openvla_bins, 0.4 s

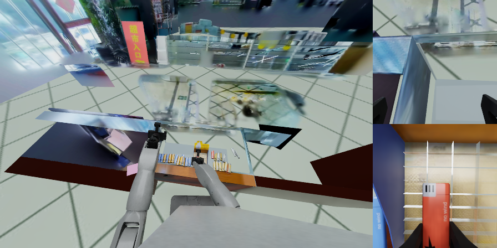R 97 334 951, 4 23 97, 99 8 -6, 24. L -224 65 847, -7 -28 96, 99 12 11, 89. Base. Camera 1003, -1 -58 -81

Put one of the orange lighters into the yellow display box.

133 131 137 128 129 127 111 128 128 128 128 128 128 253 128 128 128
